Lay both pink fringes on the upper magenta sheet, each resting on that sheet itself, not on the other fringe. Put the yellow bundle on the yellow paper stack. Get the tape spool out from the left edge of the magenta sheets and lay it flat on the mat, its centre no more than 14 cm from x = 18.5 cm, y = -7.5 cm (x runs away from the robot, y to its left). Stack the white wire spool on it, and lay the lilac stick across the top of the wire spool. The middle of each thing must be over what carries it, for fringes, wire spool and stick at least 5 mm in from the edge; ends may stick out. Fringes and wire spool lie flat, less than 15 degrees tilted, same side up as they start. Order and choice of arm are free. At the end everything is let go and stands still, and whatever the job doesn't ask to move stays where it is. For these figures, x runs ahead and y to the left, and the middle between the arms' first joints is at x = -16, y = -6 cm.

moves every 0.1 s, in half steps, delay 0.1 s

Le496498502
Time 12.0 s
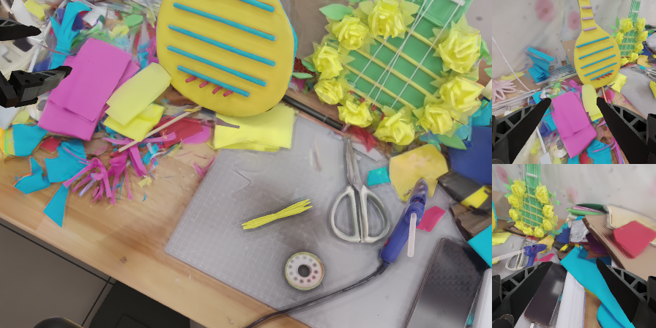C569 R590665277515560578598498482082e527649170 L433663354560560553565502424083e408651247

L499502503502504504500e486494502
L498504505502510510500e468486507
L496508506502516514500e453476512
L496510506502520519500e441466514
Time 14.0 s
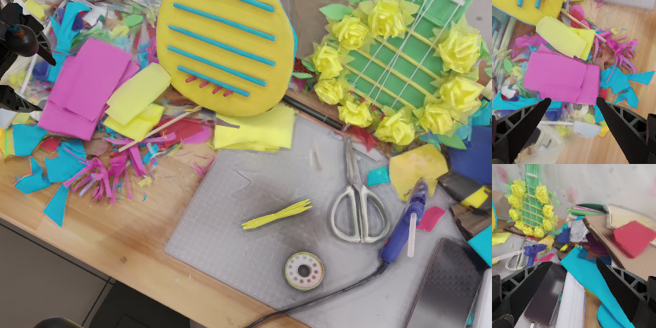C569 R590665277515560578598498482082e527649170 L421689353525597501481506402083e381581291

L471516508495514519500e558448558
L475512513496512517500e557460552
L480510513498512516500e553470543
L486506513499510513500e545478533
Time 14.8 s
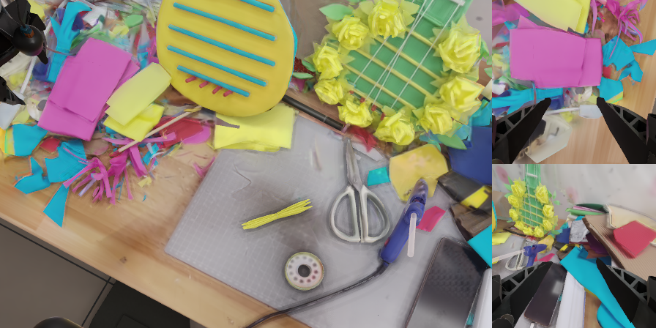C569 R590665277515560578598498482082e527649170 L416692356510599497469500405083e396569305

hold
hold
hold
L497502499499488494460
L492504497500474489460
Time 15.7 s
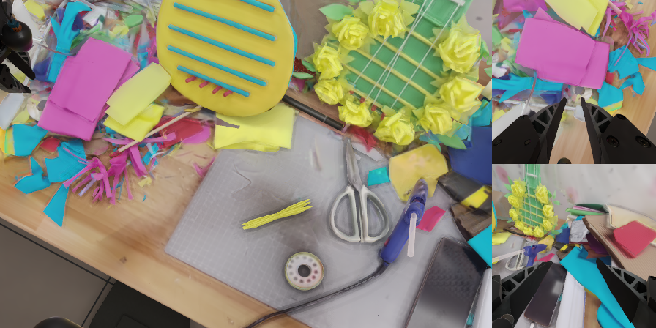C569 R590665277515560578598498482082e527649170 L414693356520598500495501400029e389573300

L491502499500468485500
L493504499499466487500
L498512501500474489500
L503520501501482491500
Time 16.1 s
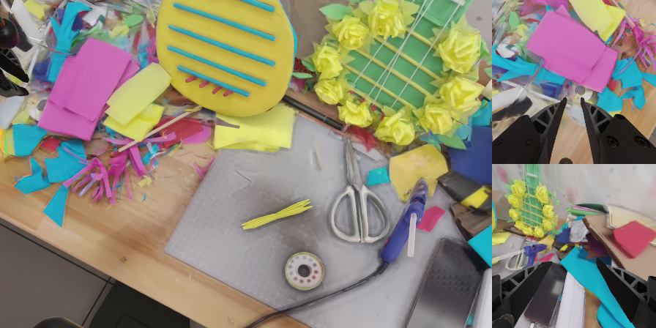C569 R590665277515560578598498482082e527649170 L412694356529596505517500401029e385576297

L504530500500492496500
L505532496
L505530496
L503518497
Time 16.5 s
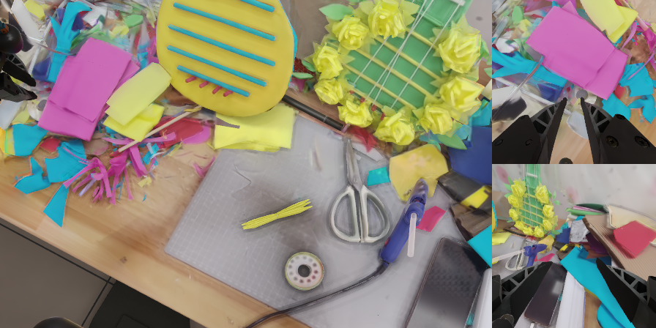C569 R590665277515560578598498482082e527649170 L414700356531595507520501402029e386579298

L503514497
L504514500
L504512500
L502512499
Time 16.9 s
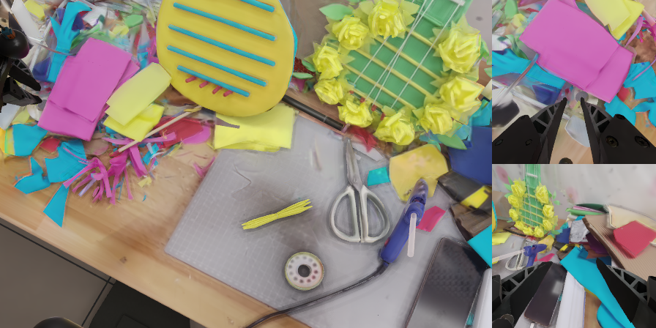C569 R590665277515560578598498482082e527649170 L414702356530595506520500402029e388580300

L503508501
L502508499
L503510501
L503508501
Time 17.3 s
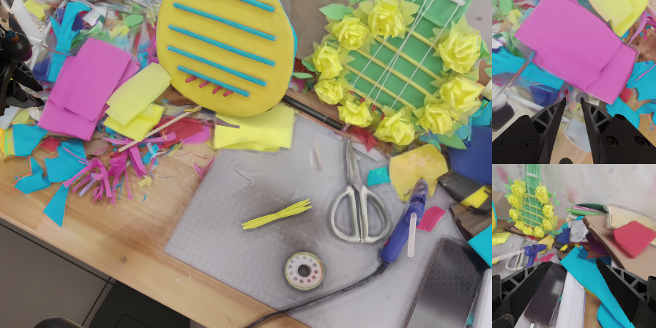C569 R590665277515560578598498482082e527649170 L415704356530595506520500402029e389580301

L500504500
L498504496
L500500500
L500500500
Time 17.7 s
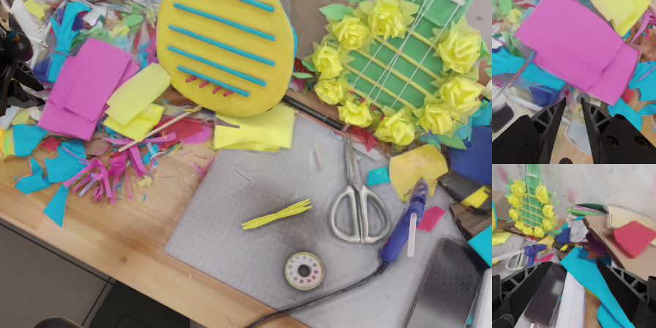C569 R590665277515560578598498482082e527649170 L415704356530595507520500402029e389580302

hold
hold
L502502499500500500478
L501502497500500500478
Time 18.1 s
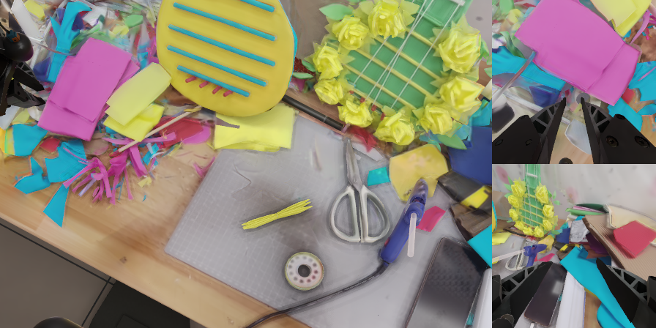C569 R590665277515560578598498482082e527649170 L415704356530595506520500402019e389580302

L501502497500500500489
L499502498500500500492
L499502498500500500492
L499502498500500500492
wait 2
L499502498501514506490
L499500498501530513490
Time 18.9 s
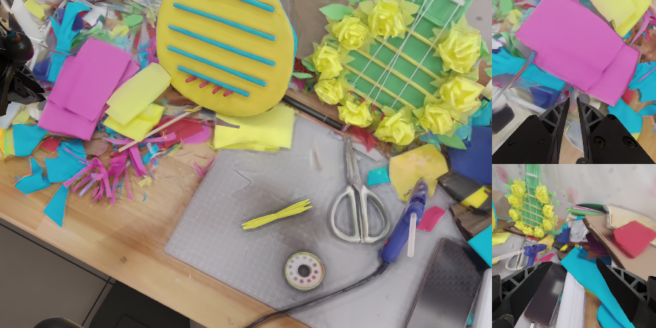C569 R590665277515560578598498482082e527649170 L415704357530595506517501401016e391580303

L498500496500536515490
L496500495498536516490
L497498497498536516490
L497498499500536515490
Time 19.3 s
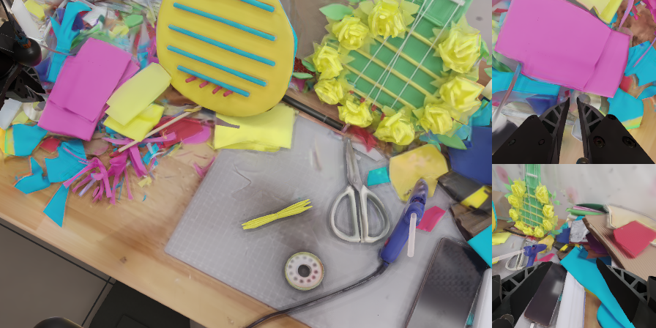C569 R590665277515560578598498482082e527649170 L415704356520598500491502400016e395578307

L497498499500536515490
L497498499500536515490
L501498497499522509490
L501500497499506503490
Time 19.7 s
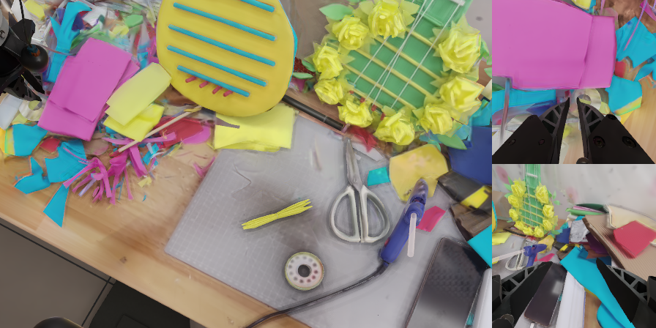C569 R590665277515560578598498482082e527649170 L414704356510599497469500405016e400576309

hold
hold
L509496501502492499490
L516494502506482498490
L513490501511484510490
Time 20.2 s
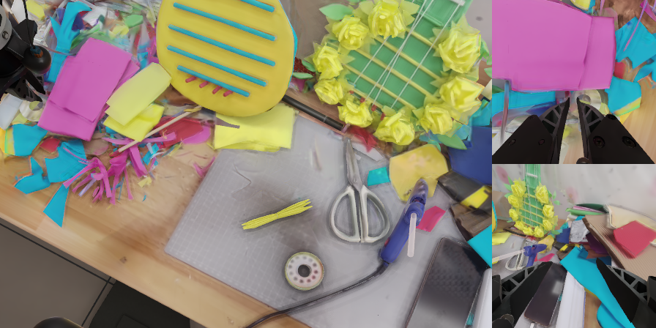C569 R590665277515560578598498482082e527649170 L416703356510599499475501403016e401575310

L505490502514488527490
L510486502513494531490
L509486501513494531490
L501486502511494526490
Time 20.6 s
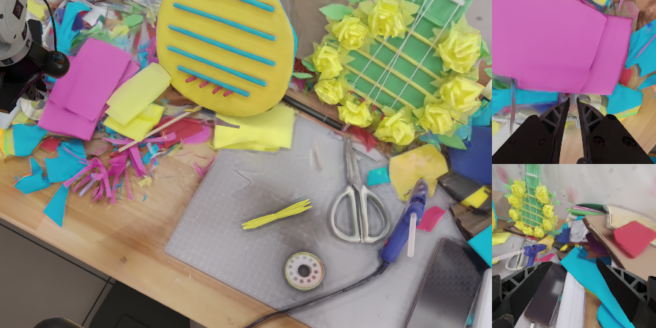C569 R590665277515560578598498482082e527649170 L415701356488599509482507402015e403571310

L498486505508496518490
L488482512506498508490
L484480513
L476480515
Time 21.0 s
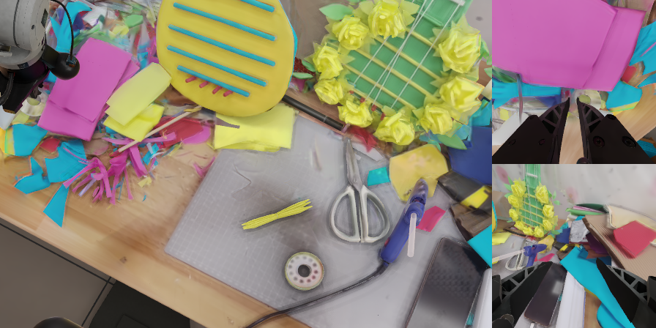C569 R590665277515560578598498482082e527649170 L413698358480597512483509402015e405568311

L474480516
L481474511496500485490
L489470505492500471490
L488466507492498466490
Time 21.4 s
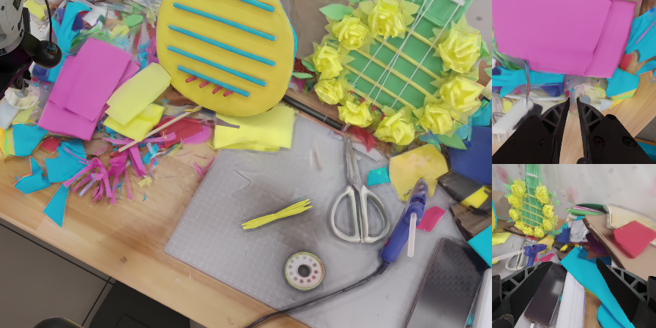C569 R590665277515560578598498482082e527649170 L409694359490599508483507402015e400567307

L492466506489498465490
L492478508495496478490
L494492507499496494490
hold
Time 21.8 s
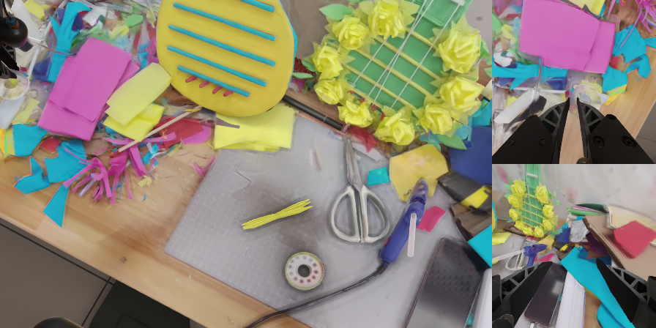C569 R590665277515560578598498482082e527649170 L408690359505600504485505401015e394567303

hold
hold
L513494505502504499490e506496504
L548486516502516499490e524488516
L600478525502532499490e553480532
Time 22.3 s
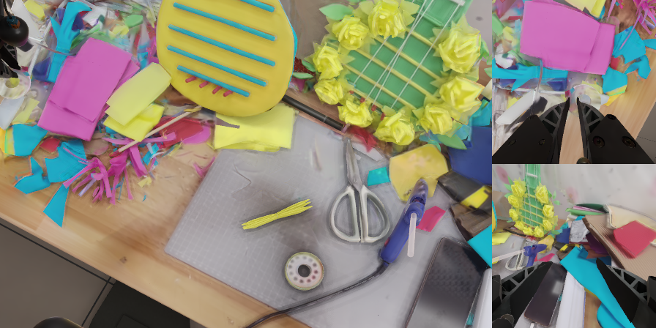C569 R590665277515560578598498482082e527649170 L412689361506600504481505402015e398566305

L652478520500548500490e582478545
L696490494497560497490e607482552
L727506457491568495490e625492553
L743522411486570493490e635506546
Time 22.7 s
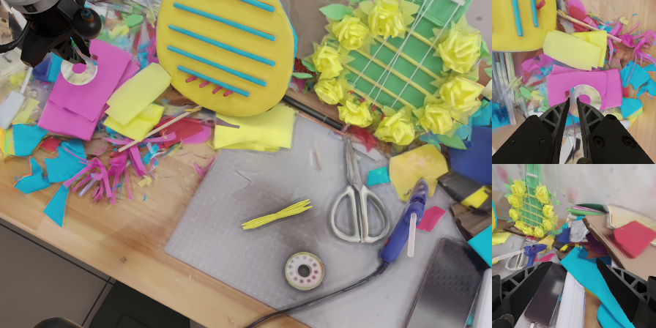C569 R590665277515560578598498482082e527649170 L449686361510600500445505417015e415564313

L741534366478570490490e638518537
L714540334476566489490e632528524
L672538328476558491490e615532514
L626530348479546492490e589532505
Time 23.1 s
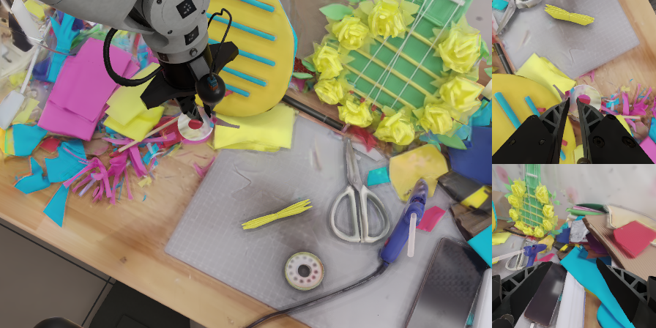C569 R590665277515560578598498482082e527649170 L493692332513597479414501449015e438566318

L573518401485528496490e555522500
L528508458493510499490e522510499
L505502491
hold
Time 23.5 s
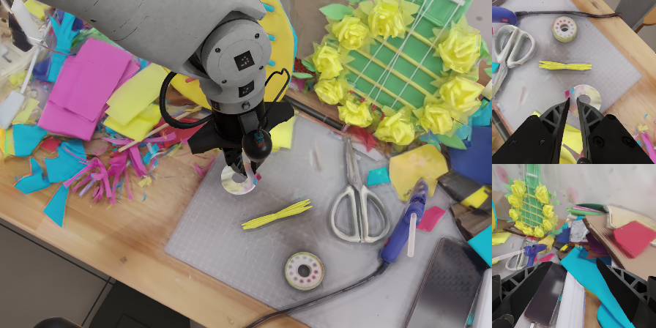C569 R590665277515560578598498482082e527649170 L502694319512595472408500460015e448570319

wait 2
L500518500
L500538500
L499544498
L497540497e530518498
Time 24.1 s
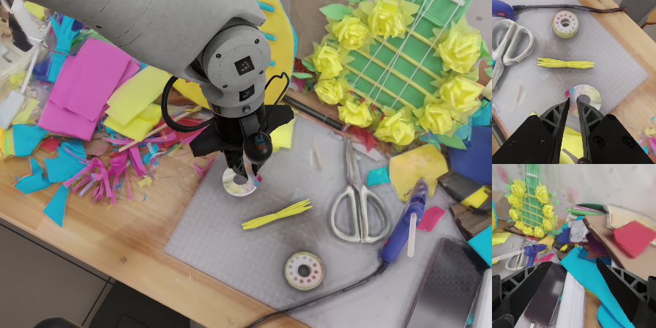C569 R590665277515560578598498482082e527649170 L502699319513595472409500459015e450573319

L497528499e531508496
L497520499
L500510500
L499506498
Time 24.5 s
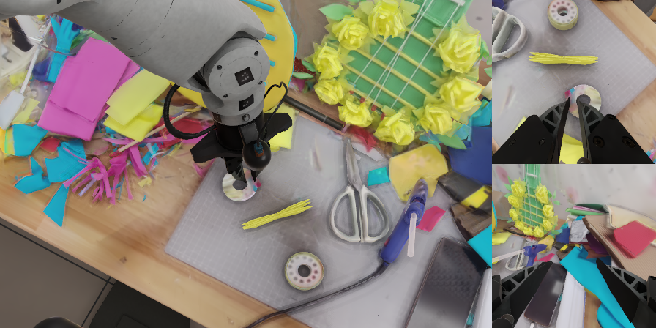C569 R590665277515560578598498482082e527649170 L502703319513595471409500460015e453575319

L499504498500500500514
L499504498500500500512
L497504499500500500508
hold
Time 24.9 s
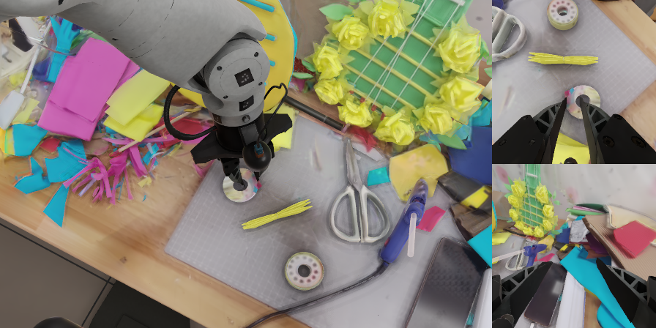C569 R590665277515560578598498482082e527649170 L502703319513595471409500460025e453575319

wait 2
L495486504
L495472509
L498474510502500499540e506472493
L501484506502500499540e514478492
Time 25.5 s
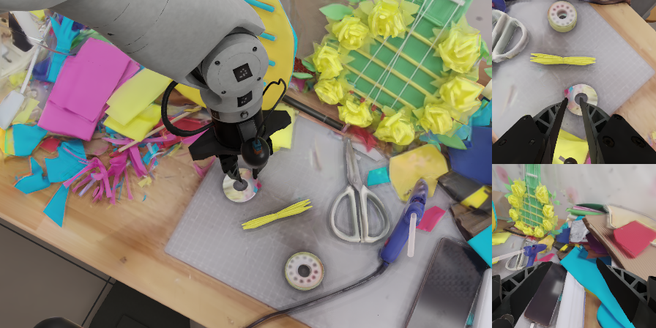C569 R590665277515560578598498482082e527649170 L501700320513595471409500459039e453573319

L498490501501502502529
L501490502500502500509
L500492500
L498492501
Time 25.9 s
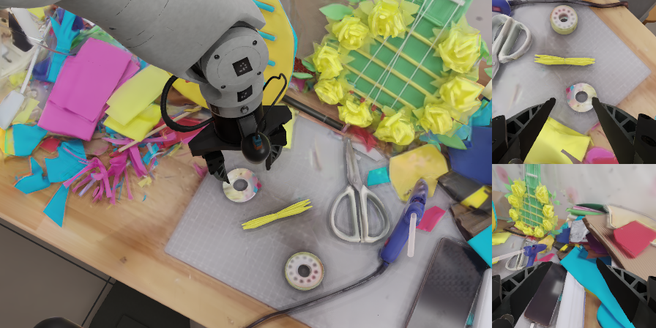C569 R590665277515560578598498482082e527649170 L502699320513595472408500460067e454570318

L498494501e509490496
L498496501e509490496
hold
hold
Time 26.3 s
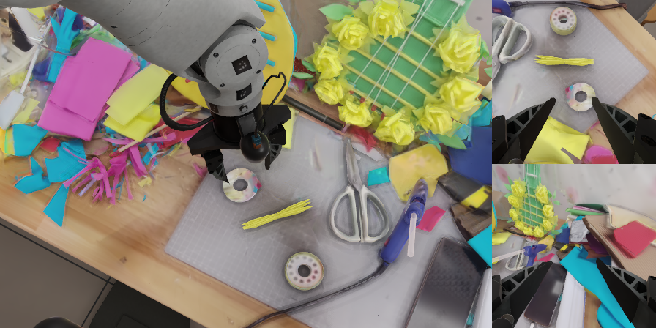C569 R590665277515560578598498482082e527649170 L501698320512595472408500460067e456569317

hold
L511496491503504501500e511494495
L539490468510518502500e537484484
L572482434516538502500e569470468
L586478402522554501500e594462451
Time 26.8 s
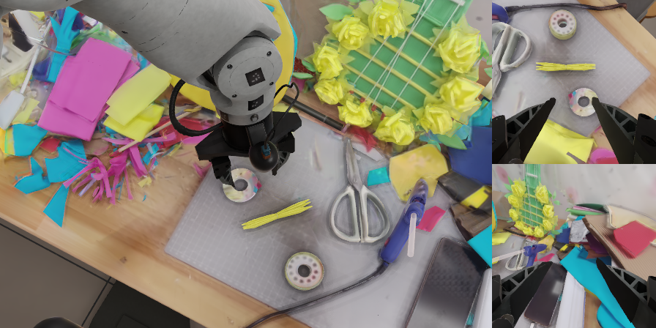C569 R590665277515560578598498482082e527649170 L506697316509596475405500468067e460567315

L580480383527562502500e604458434
L562486375529566501500e603462421
L542494384527562502500e590470420
L521498406520550502500e570480429
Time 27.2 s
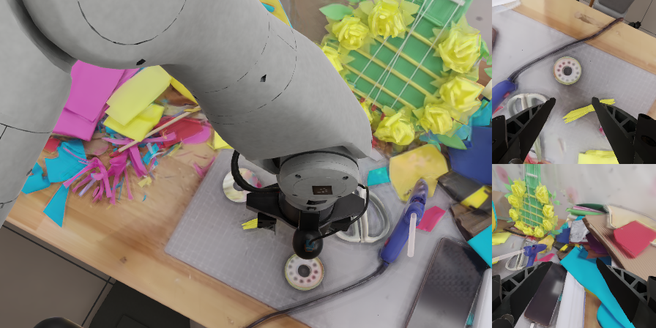C569 R590665277515560578598498482082e527649170 L521694291501600494401502514067e480560302

L507500440513532501500e542488451
L501500478506514499500e517494480
L500500496
hold
